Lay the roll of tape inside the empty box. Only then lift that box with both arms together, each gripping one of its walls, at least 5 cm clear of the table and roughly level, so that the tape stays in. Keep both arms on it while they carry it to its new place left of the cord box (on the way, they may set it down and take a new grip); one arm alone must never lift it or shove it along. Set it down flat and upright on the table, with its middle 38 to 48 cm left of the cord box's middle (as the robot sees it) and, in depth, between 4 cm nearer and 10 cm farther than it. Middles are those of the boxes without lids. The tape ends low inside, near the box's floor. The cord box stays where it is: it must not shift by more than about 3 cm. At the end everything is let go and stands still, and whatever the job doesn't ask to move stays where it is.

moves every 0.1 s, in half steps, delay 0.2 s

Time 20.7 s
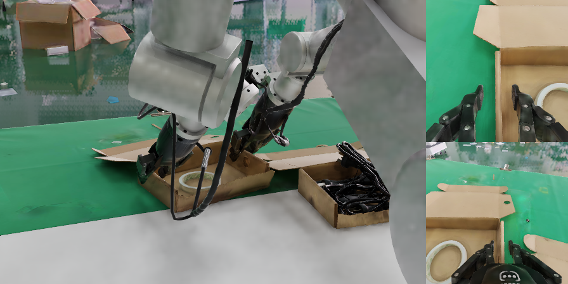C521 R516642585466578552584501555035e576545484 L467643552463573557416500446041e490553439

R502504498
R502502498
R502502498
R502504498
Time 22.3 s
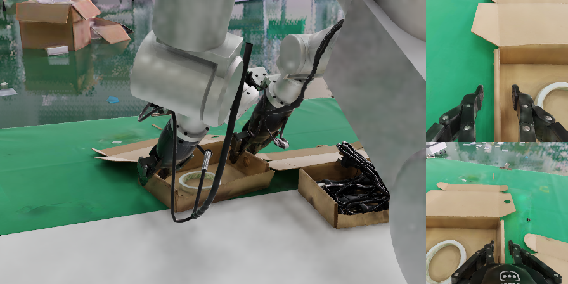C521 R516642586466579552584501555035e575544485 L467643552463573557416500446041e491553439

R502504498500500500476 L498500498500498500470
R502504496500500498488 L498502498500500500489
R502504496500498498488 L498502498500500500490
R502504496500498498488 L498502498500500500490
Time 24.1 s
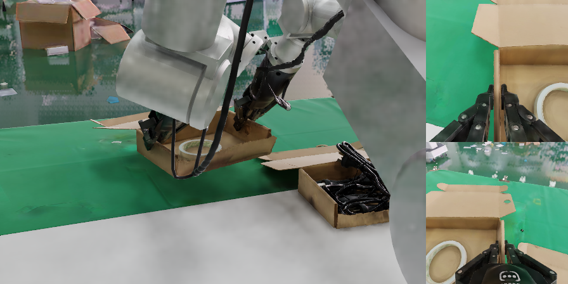C521 R515622584466578552584501554013e577548478 L467623551463573557416500446011e485553434

R478504429500502498490 L469500436500504500490
R479504433 L472500443
R477502433500502498490 L470498442500504502490
R480502431 L471498438
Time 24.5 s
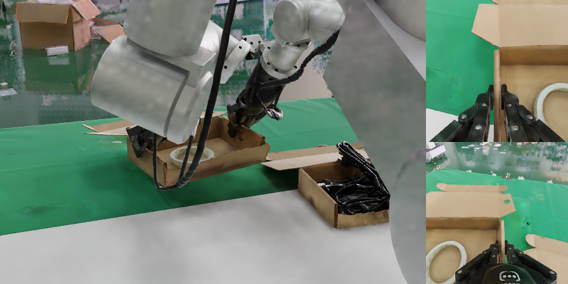C521 R511623571467579553586501552013e580551471 L461623540465573558415500448011e479552423

R477504433500502498490 L473500441500504500490
R480504431 L473502441
R478502429500502500490 L471498438500504500490e478480431
R480504431 L473500441
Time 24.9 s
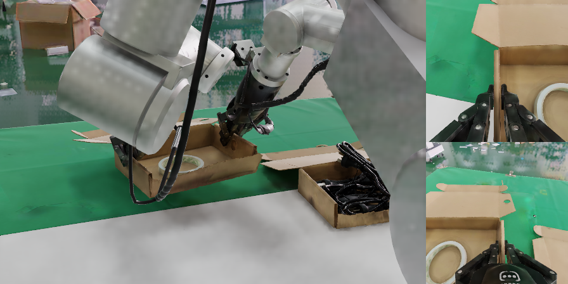C521 R507622559469579554587501549013e582553465 L456623528466573559413500450011e473549411

R479514433500502498490e514506487 L473510441500504500490
R480520431e511504491 L473518441
R482522442500500498490 L476518447498504502490
R492544463 L486540466
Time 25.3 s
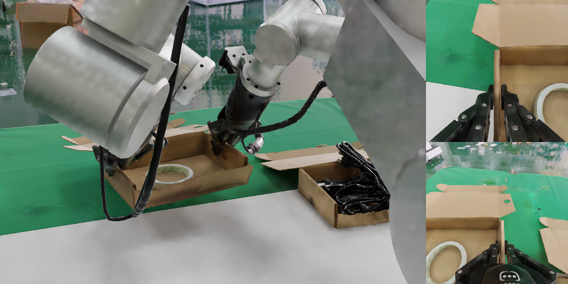C521 R502624546470578555589501546013e583555462 L451625517468573560412501452011e470545400

R496566481e510500515 L492560483
R504556486e515498530 L499554488
R504550496501496494490 L501550494e530516501
R502556502 L498554502e538522506
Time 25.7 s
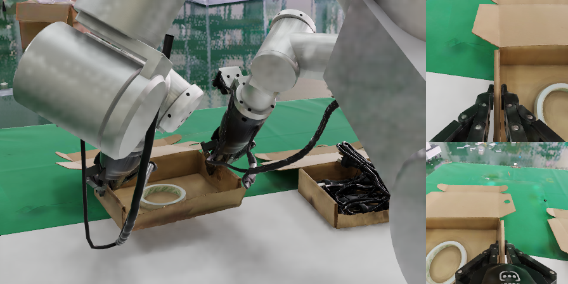C521 R501633540471579554589502546013e584555461 L449634512468574560411499453011e471545396

R504556496 L500552496
R504542496e503496527 L500538496
R504520500500500498524e505496527 L498516502502500500526
R504506504502498498524 L500506504502500498526
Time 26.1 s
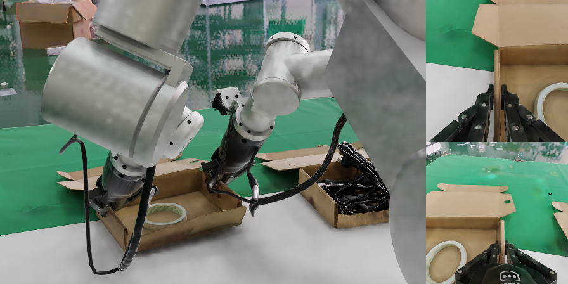C521 R501642540471579554589501546013e585554464 L449643511468574560411499454011e475547397

R504504500500500500520 L500504500500498498522
R504504500500500500507 L498502498500498500507
R504504500
R504504500
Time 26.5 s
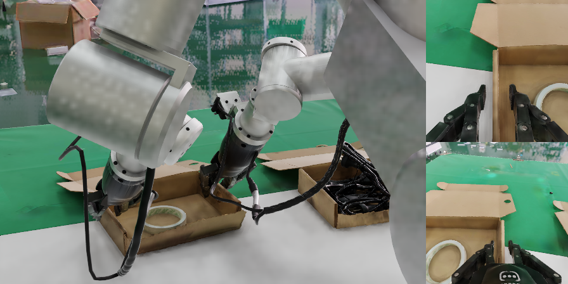C521 R501643540471578555588501547035e585554467 L449643512468573560411500454035e476548397

R504504500
R504504500
R507480495 L503480492
R509456489 L506456487
R508422483500500500540 L510422483500502500540
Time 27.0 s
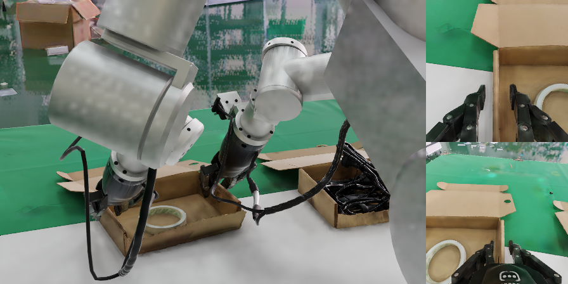C521 R501642540471579555588500547036e586554466 L449642511468573560412500453035e475547396

R509404477500500500540 L512402479500502500540
R504414480500500502540e519500512 L512412485502502500540e485478468
R504436484500500502540e514498518 L511434489502500500540e499486476
R504464498502500500540 L505468491500498500540
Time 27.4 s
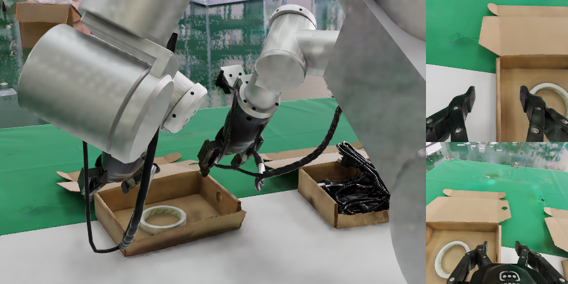C521 R503626536471579554589500547076e589555466 L451626508468573560411500454075e472543391

R498486500502500502531 L504488498500500500532
R502500498500500500517 L502498498500500500517
R502502498500500500506 L502500500500502500507
L500500500
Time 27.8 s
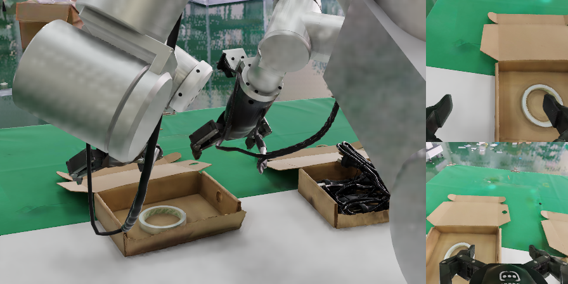C521 R503621536471578555589500547119e590555467 L452622507468573560412500453118e471542388

hold
hold
hold
hold
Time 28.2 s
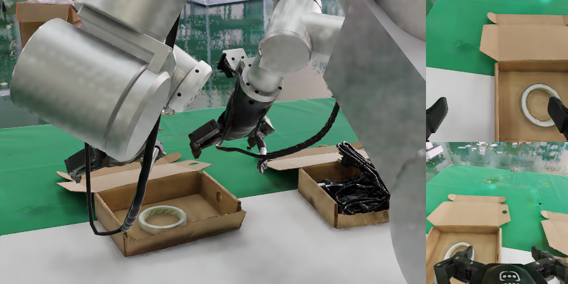C521 R503621536471578555588500547120e590555467 L452622507468573561411500454119e471541388

hold
hold
hold
hold
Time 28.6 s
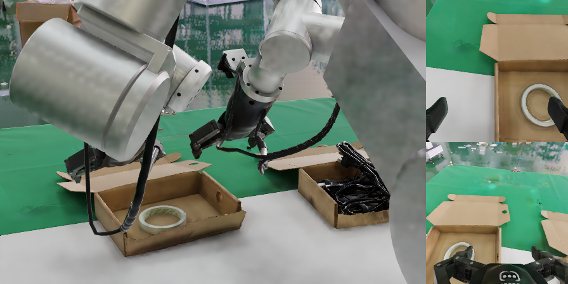C521 R504621535471578555588500547120e591555467 L452622507468573561411500454119e471541388

hold
hold
hold
hold
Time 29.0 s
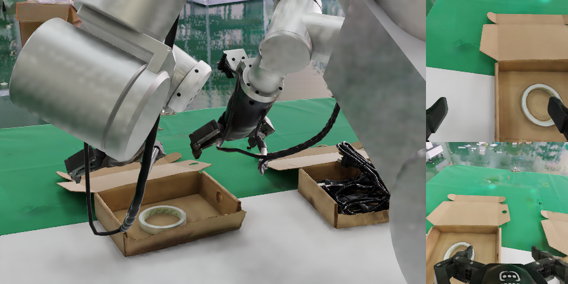C521 R504621535471578555588500547120e591555467 L452622507468573560411500454119e471541388

hold
hold
hold
hold
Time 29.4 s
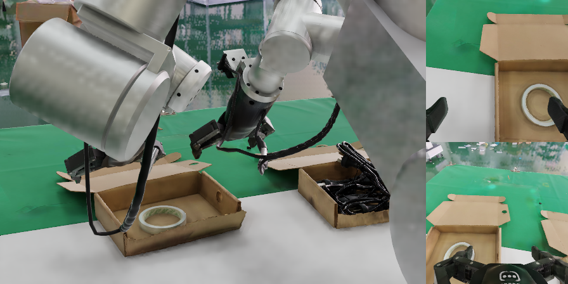C521 R504621535471578555588500547120e591555467 L452622507468573560411500454119e471541388

done
